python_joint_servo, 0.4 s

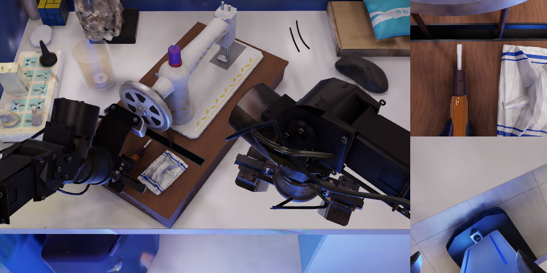R joints 33 89 86 -81 14 69, 262 -173 173, 18 -14 -97, -58 -82 1, 79. L joints -23 108 78 -23 8 17, 425 70 68, 42 -41 -81, -70 -72 0, 12. Camera 0 0 745, 56 -10 -82, -18 -98 -1
right.servo_j([0.572, 1.549, 1.500, -1.413, 0.251, 1.204])
right.gripper.move(0.079)
left.servo_j([-0.396, 1.893, 1.359, -0.393, 0.143, 0.291])
left.gripper.move(0.012)

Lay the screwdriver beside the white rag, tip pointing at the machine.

left.servo_j([-0.402, 1.895, 1.355, -0.385, 0.140, 0.286])
left.gripper.move(0.027)
